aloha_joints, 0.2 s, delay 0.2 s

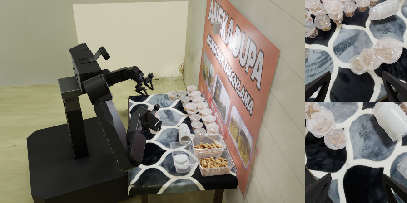R joints -14 46 50 -129 -35 -30 69, 312 -162 140, 43 25 -87, 51 -86 0, 86. L joints 16 -29 -23 114 41 -10 -75, 399 130 187, 46 -45 -76, -70 -71 0, 88. Camera -199 -1445 1264, 30 77 -56, 93 -37 0
[0.285, -0.499, -0.401, 1.994, 0.707, -0.167, -1.305, 0.88, -0.249, 0.799, 0.868, -2.247, -0.617, -0.530, 1.207, 0.86]

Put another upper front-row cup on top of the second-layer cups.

[0.287, -0.521, -0.413, 1.994, 0.715, -0.153, -1.289, 0.88, -0.249, 0.799, 0.868, -2.247, -0.617, -0.530, 1.207, 0.88]
